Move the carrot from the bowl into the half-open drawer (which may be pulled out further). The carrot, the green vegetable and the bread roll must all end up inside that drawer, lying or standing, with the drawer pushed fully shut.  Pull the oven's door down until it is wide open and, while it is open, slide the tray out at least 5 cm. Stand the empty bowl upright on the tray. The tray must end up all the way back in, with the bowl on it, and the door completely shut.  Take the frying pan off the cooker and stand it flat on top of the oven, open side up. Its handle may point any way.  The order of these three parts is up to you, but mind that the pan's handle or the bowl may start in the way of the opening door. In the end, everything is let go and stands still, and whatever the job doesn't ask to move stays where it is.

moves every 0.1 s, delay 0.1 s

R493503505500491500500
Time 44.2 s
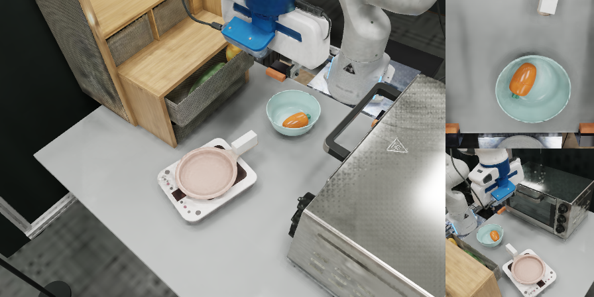C552 R516609377500600497431502572080e595536467

R486506509500482500500
R476510516500472500492
R472513518501465501492
R471513520501464501490
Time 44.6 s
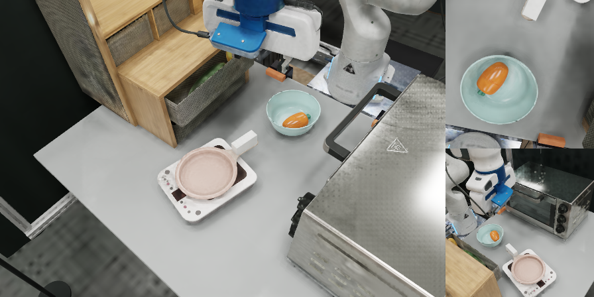C552 R509611382500600498411501546075e592536467

R471513520500464500494
R471512519500463500491
R470512519500463500494
R471512519501464500492
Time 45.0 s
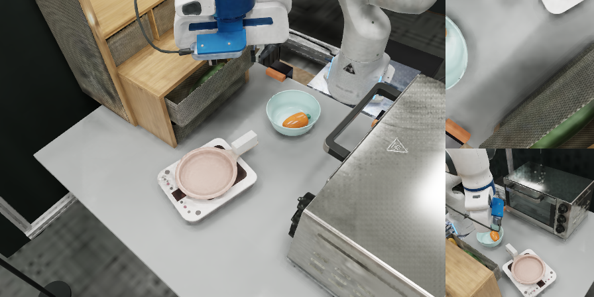C552 R497617391500600498400500492063e586535467

R471513519501464500494
R470512519500463501491
R470512519500463501494
R476509516500472500495
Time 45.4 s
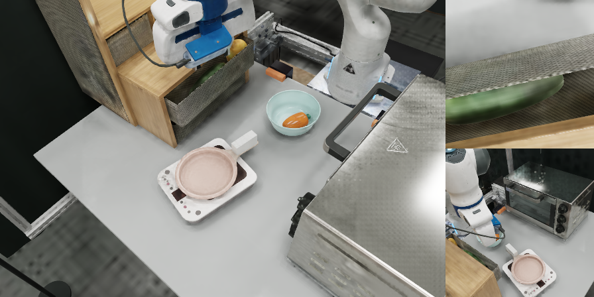C552 R485622399500600500419500441053e580535464

R483507511500481500500
R492503503500491500500
R498501500
hold
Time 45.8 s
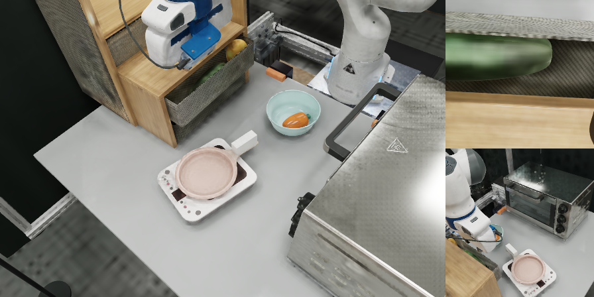C552 R480624403500600500435500424049e576535463

hold
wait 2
R498511501
R496522502
R495535503
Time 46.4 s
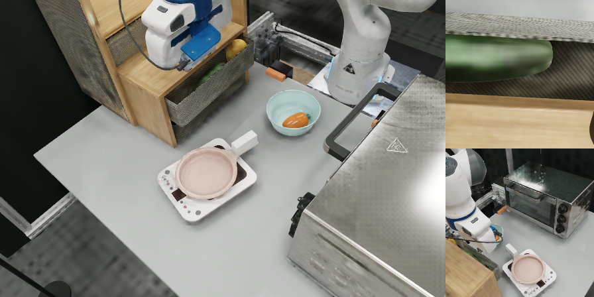C552 R479626403500600500435500424049e575534461

R495538502
R498530500
R500521498
R504508496
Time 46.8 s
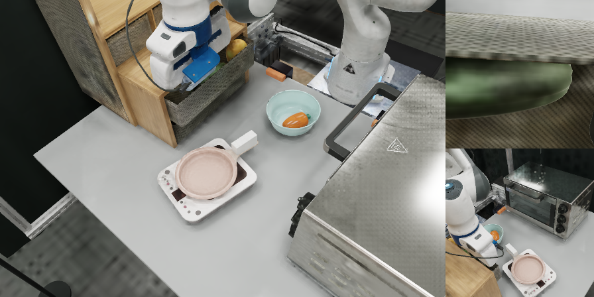C552 R478640404500600501435501424049e571534455

R505503496
R507500494
R509500492
R513500490
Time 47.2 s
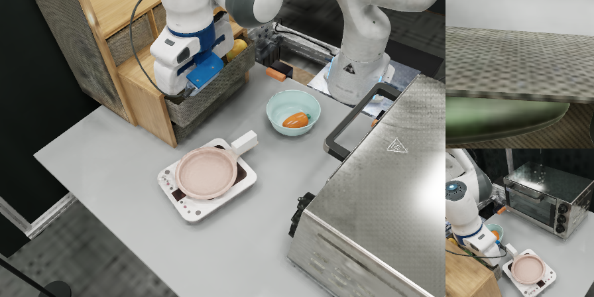C552 R480641402500600500435500424049e571534455

R515500489
R517500487
R518500486
R516500488
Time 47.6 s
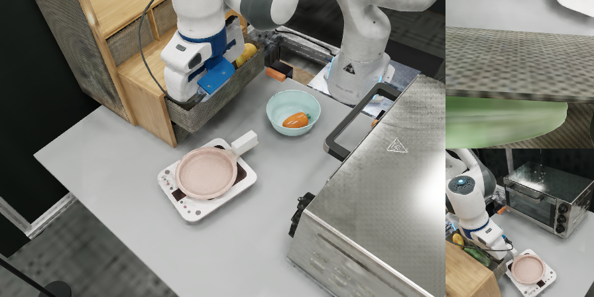C552 R486641397500600500435500424049e573534456

R514500490
R508500494
R506500496
R503500498
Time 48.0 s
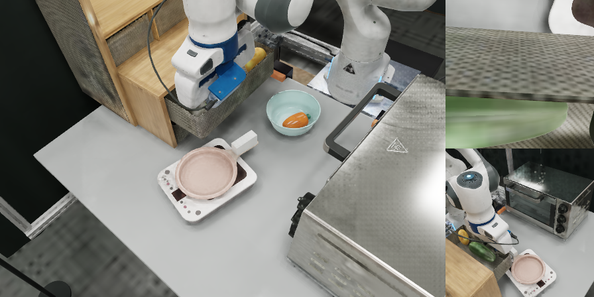C552 R491641393500600500435500424049e574534457

hold
hold
hold
hold
hold
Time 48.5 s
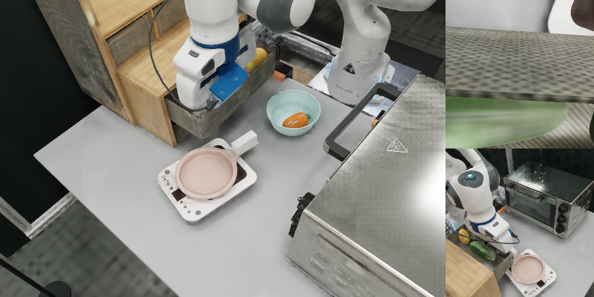C552 R491641393500600500435500424049e574534458

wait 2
R500490501500499500500
R500480501
R513480504500492500500
R526489506501486500500
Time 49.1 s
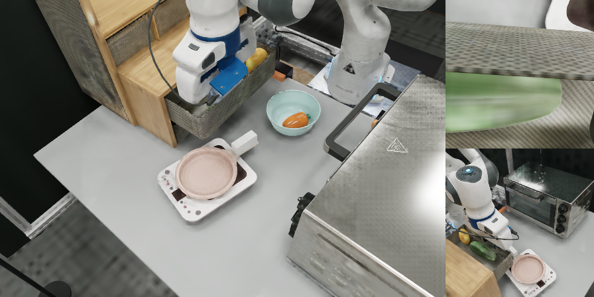C552 R492636393500600500437500422049e576534461

R545507509500478500500
R553515510500473500500
R557519511499473500500
R555518510499473501500
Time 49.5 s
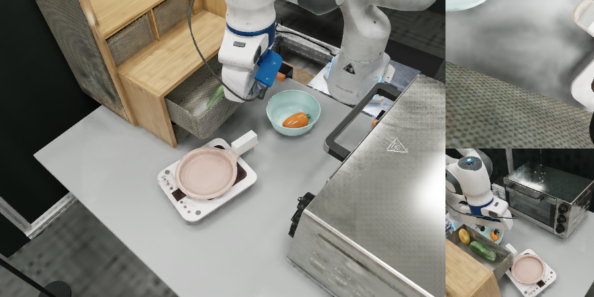C552 R511639396500600500467500406049e584537475

R554517510500472500500
R554518510500472500500
R542513508500479500500
R529509506500486500500
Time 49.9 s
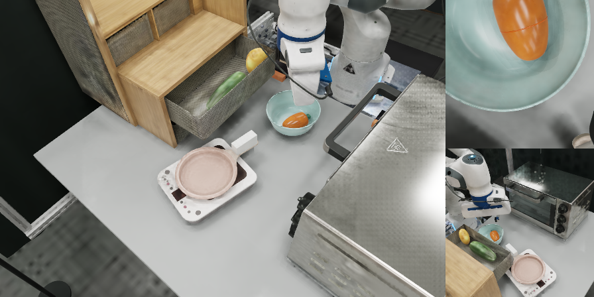C552 R533646400499600500506500400049e591543490

R511503503500493500500
R503501501
hold
hold
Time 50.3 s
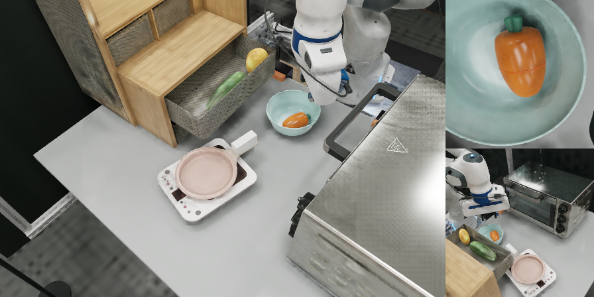C552 R538648401499600500516500401049e592546494

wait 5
R496510499500502500505
R493520499500504500505
R488535498500506499505
R487542497500507499500e468474444
R491539497500504500500
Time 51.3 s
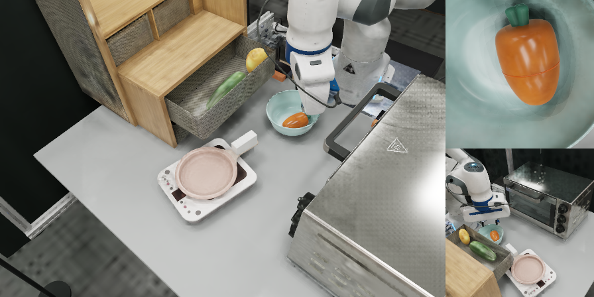C552 R535657401500600500509500400055e586541486

R496533497
R500524498
R500522499
R500517499
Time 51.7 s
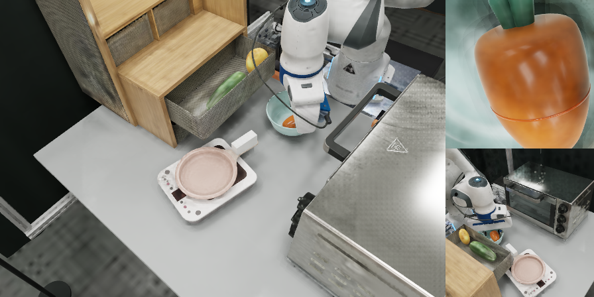C552 R533670401500600500507500400055e576536468

R501512499
R500505499500501500460
R500501499500501500460
R500500499500500500460
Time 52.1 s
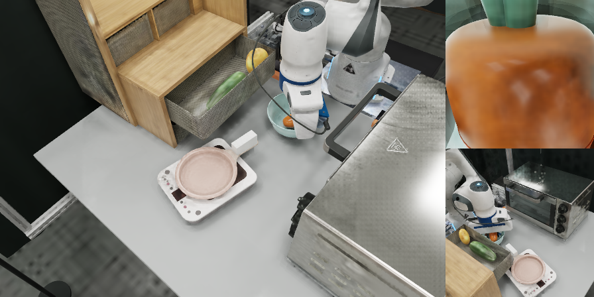C552 R533674401500600500507500400039e572535462

R501501499500500500464
R501501499500500500465
R500501499500500500465
hold
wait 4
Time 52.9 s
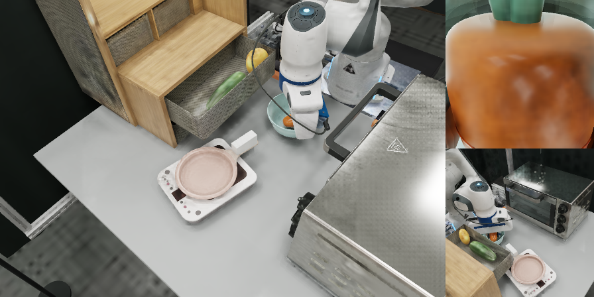C552 R533674401500600500507500400036e572535462

R500489500
R501477500
R500460501
R499453502
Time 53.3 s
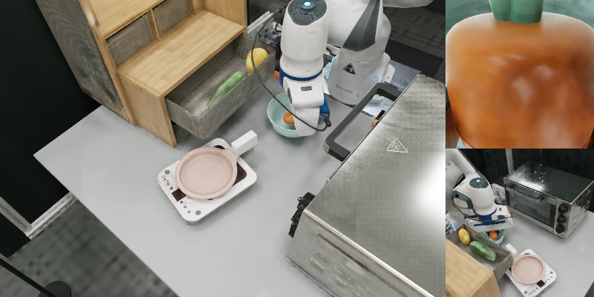C552 R533668400500600499507499400036e576537471

R494445501501503500490
R491442500501505500490
R482445499501507500490
R478452499501509500490e504508513
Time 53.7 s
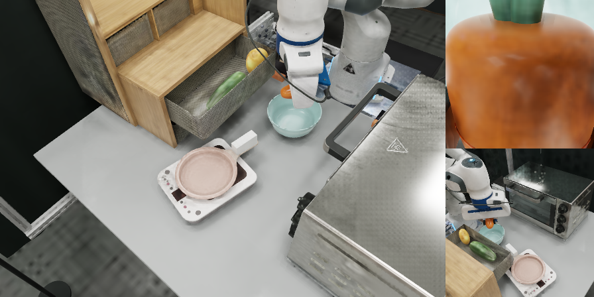C552 R530646400500600499502499400036e585544492

R466465497501513500490e494495492
R460473495501516500490
R448487493501520500490
R443493492501522500490
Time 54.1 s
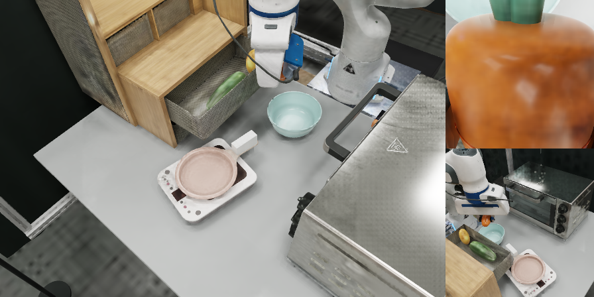C552 R515632398500600500480500402036e584543489

R438496492500523500490
R439496493500523500490
R441497493500522500490
R444500492500521500490
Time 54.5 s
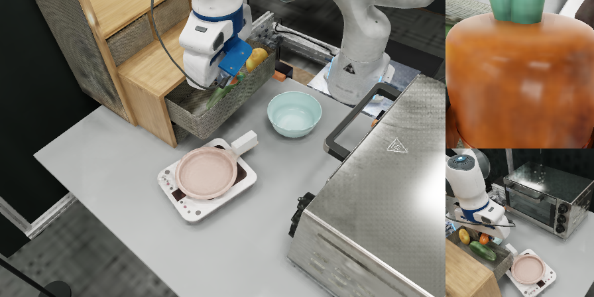C552 R490630396499600500448500414036e575536469

R467513494500513499490
R487526497500504499490
R501533500
R498531502
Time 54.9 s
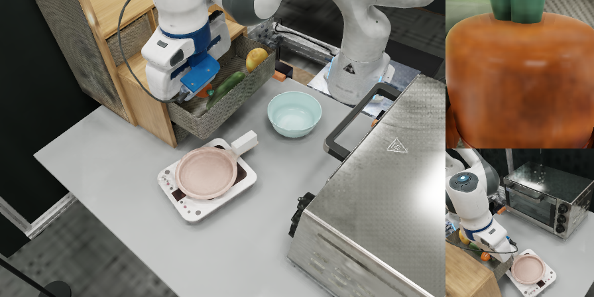C552 R478637394500600501436500423036e568535453

R495522505
R492515506
R493510506
R496511503
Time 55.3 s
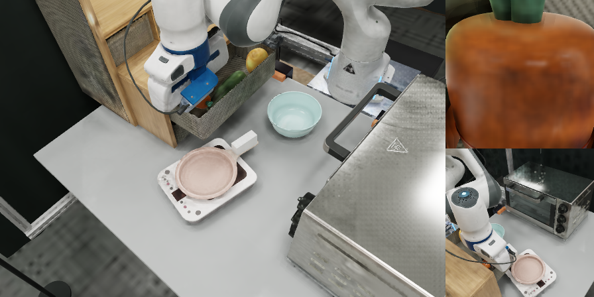C552 R476646396500600500436500423036e565536447

R499510500
R500508500
R501502500500500500514
R501501500500500500508
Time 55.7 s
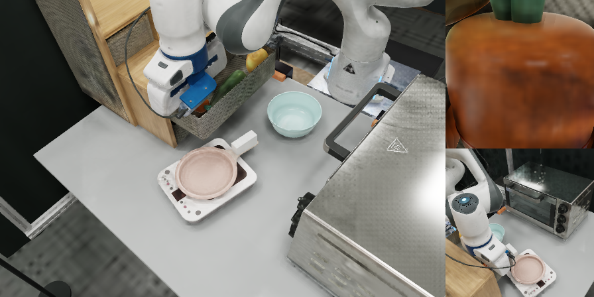C552 R475649396500600500436500423036e564536444

R501500500500500500506
hold
hold
hold
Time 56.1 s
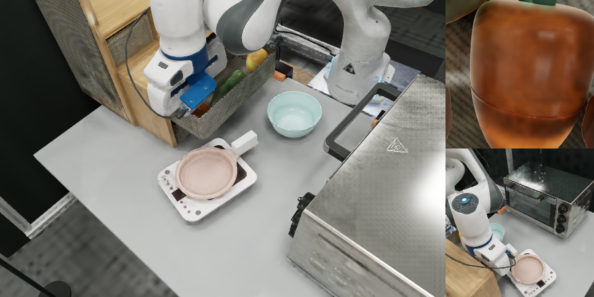C552 R475649396500600500436500423044e565536444

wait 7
R500488500
R500476500
R504463499502500501500
R508460499503500503500
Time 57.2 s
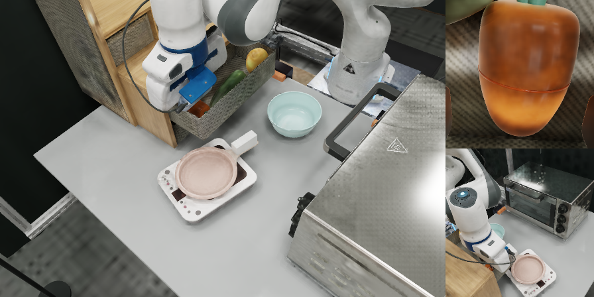C552 R476643396499600500436500423044e566535449

R526477490510501511500
R541493485516501518500
R551507481518500521504
R546505483516500520500
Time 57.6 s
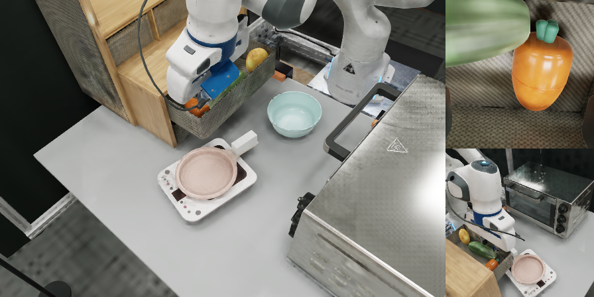C552 R488635391481597516436500423044e573535459

R523513493510501512500
R510526497504501505500
R495530503
R493522504
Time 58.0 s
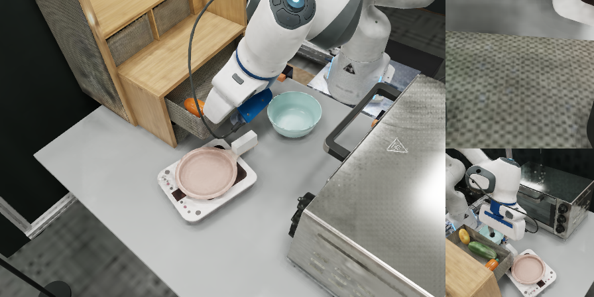C552 R498642388467590527435500424047e575534457

R491509506
R488504509
R482502514
R478502518
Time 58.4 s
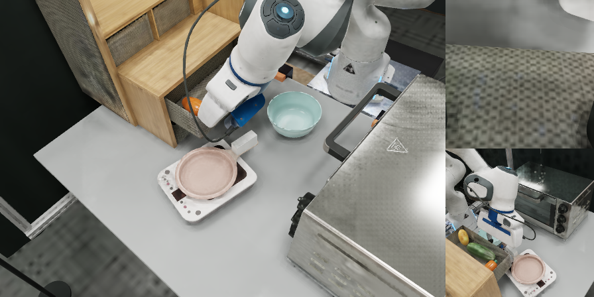C552 R494646391467590527435499424047e573534454

R475501520
R475501520
R476501518
R476501518
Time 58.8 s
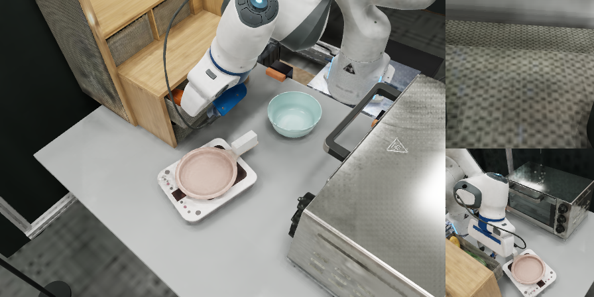C552 R484646399467590527435499424047e572534454

R481501514
R486501511
R491501506
R492501505
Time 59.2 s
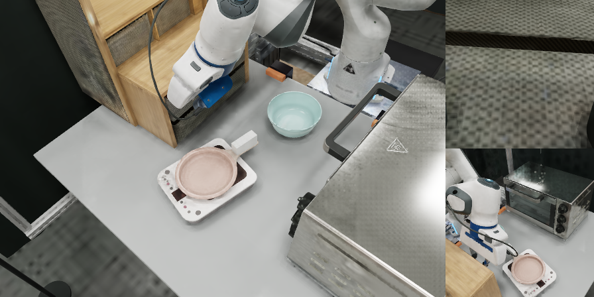C552 R478646404467591527435499424047e570535453

R495501503
R497501501
R498501501
R498501501
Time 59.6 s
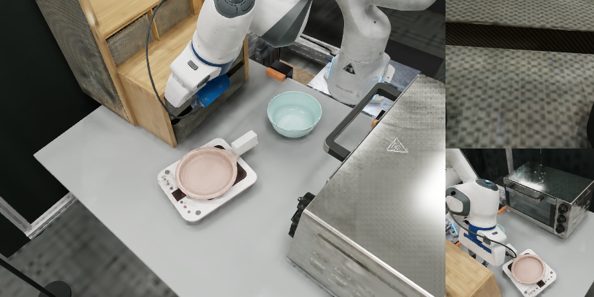C552 R477646405467590527435499424047e570535453

R498501501
R498501501
R498500501
R498500501
R498500501
R498500501
R507497494
R516494487500501500500
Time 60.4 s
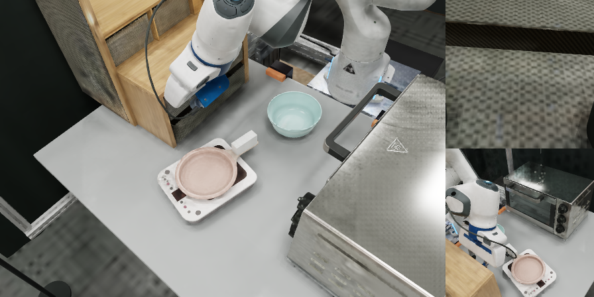C552 R477646405467590527435499424047e570535452

R522494479496513500500
R523496478493525499500
R517499479491532499500
R514500478490536500500
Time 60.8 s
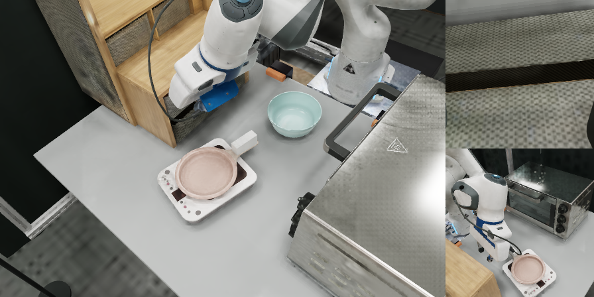C552 R484644398474592528418494443047e571534452

R514502478490537500500
R514501479490537499500
R515500478490536499500
R514500478490536499500
